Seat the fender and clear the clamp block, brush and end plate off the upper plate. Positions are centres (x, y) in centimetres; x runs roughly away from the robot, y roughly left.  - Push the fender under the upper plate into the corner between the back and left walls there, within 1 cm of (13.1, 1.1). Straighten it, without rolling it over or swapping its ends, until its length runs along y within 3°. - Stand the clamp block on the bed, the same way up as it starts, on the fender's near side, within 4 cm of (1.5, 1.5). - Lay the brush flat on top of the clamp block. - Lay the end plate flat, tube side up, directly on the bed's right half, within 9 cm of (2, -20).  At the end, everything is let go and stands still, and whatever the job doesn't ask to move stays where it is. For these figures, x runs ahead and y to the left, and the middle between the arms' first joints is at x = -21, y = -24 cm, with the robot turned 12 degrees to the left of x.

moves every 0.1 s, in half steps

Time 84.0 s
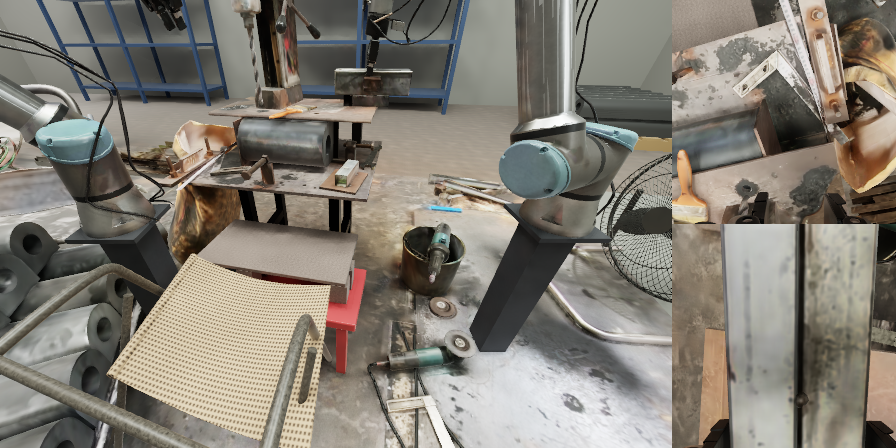C535 R526532529486599501493500400084 L391496471517593533411500546040

hold
R500502500500500500460
R500502500500500500460
R500502500500500500460
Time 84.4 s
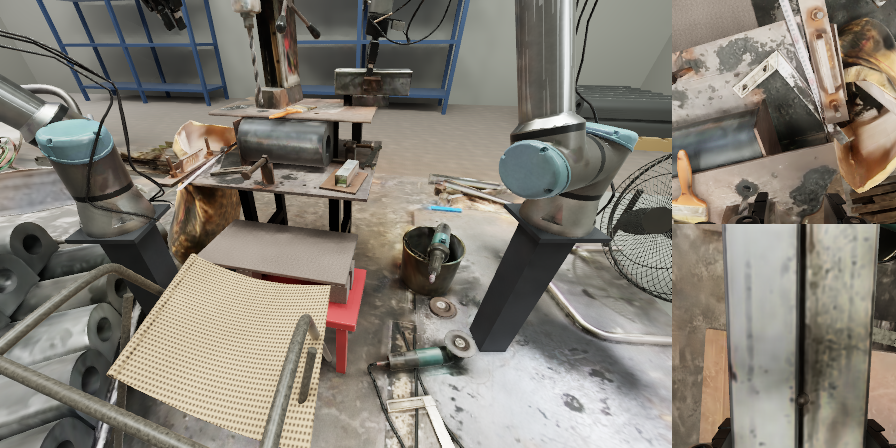C535 R526531529486599501493500400080 L391496471517593533411500546040

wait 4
R500496500
R500492500
R500482500
R500472500
R499452502
R497434505
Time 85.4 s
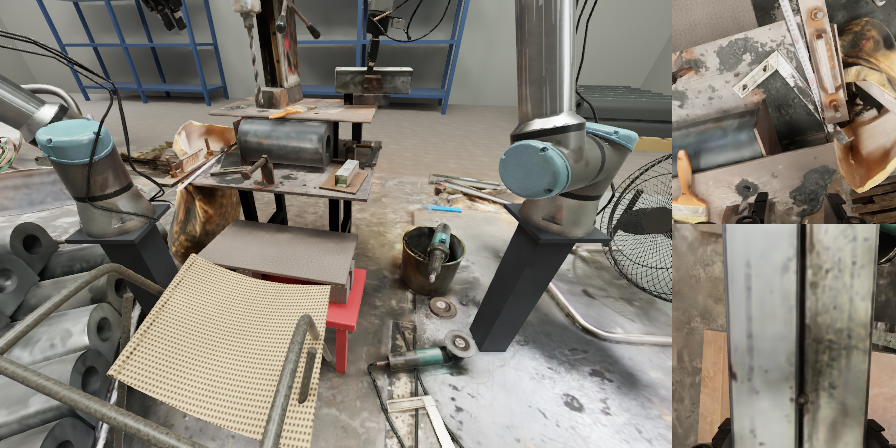C535 R526529528487599500493499400080 L391496471517593533411500546040

R497442505
R497454505
R497470505
R499482504
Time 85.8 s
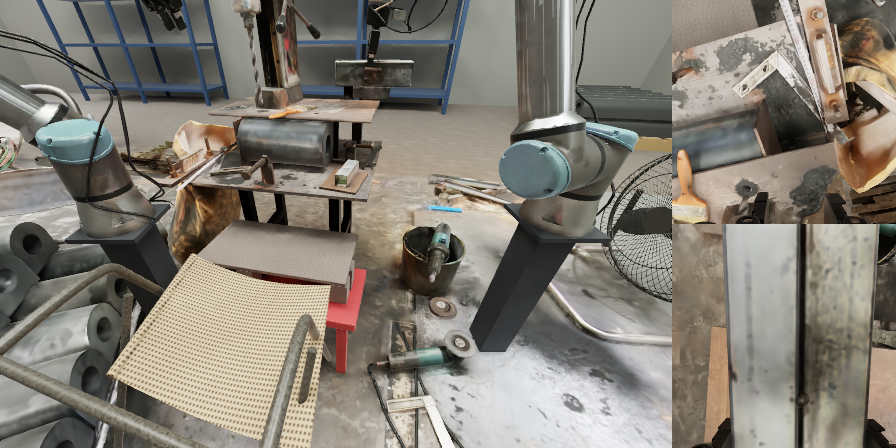C535 R526524528487599500493499400080 L391496471517593533411500546040

R499488504
R499494504
R501500503
hold
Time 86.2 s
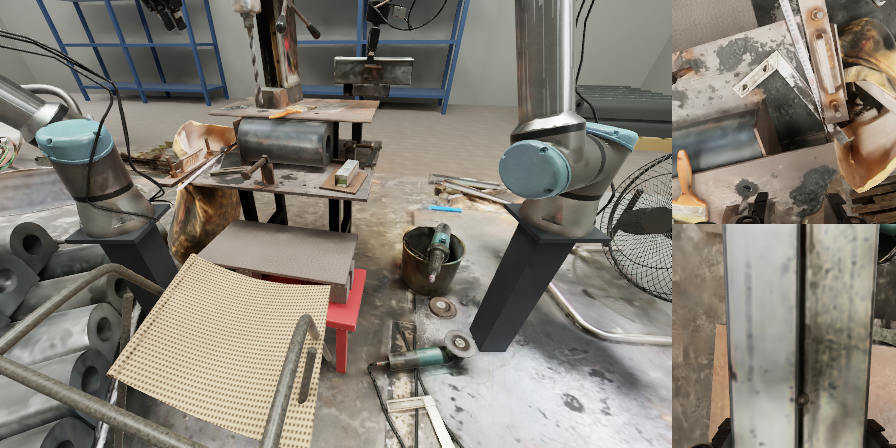C535 R526522529487599501493500400080 L391496471517593533411500546040

R500504500
R500504500
R501506498
R501504498
